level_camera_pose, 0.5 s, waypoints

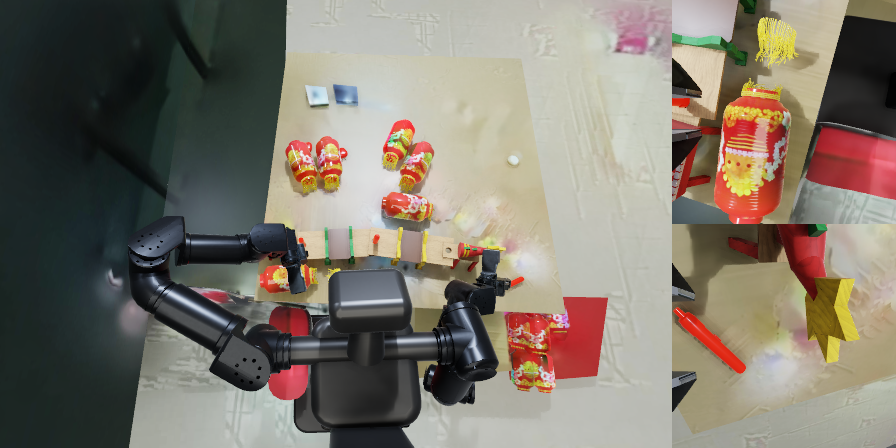R 569 1165 179, 57 77 28, 82 -52 -24, 53. L -143 1086 234, 0 100 0, -98 0 -22, 25. Camera 1326, -1 95 32, 100 1 0
R642791295557577528582448476053 L464771308500600500402500478025

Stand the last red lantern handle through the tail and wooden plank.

R646803290561574528570467437052
